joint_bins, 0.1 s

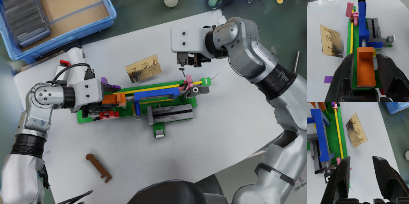R joints -95 -67 57 11 37 44 68, 354 -126 192, 25 49 -84, 94 -31 9, 31. L joints -96 60 -92 27 -65 -7 -72, 310 58 142, -14 -80 -58, -98 19 -3, 32. Camera 155 4 824, 17 -5 -98, -30 -95 0

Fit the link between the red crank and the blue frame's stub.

128 128 128 128 128 128 128 100 124 133 129 127 127 130 122 100
